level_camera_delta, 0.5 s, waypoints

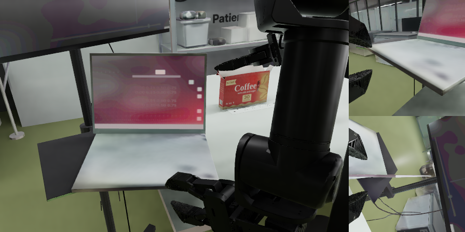R 120 232 834, -96 26 -8, -1 27 96, 58. L -29 398 463, -74 29 61, 23 96 -18, 41. Camera 542, -2 42 91, 100 5 0

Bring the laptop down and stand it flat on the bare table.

R455516496499500500486 L500500501500500500501
